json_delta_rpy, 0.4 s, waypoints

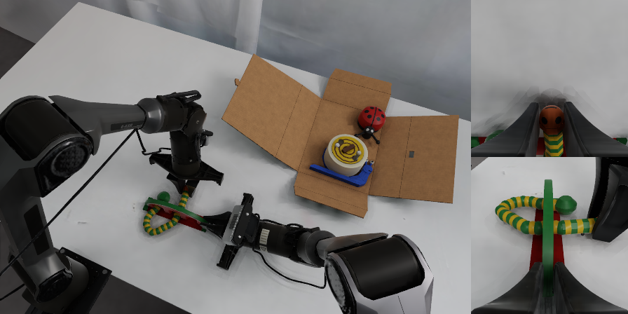R 220 103 20, -6 94 -35, 100 7 1, 8. L 274 182 20, -25 -3 -97, 9 -100 1, 18. Camera 26 -50 732, 45 20 -87, 41 -91 0

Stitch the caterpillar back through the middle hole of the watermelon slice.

{"right": {"position": {"x": -0.2, "y": 0.2, "z": 0.0}, "grip": 0.00}, "left": {"position": {"x": 20.0, "y": 2.3, "z": 0.0}, "rotation": {"roll": 0.3, "pitch": -0.1, "yaw": -0.9}, "grip": 0.09}}
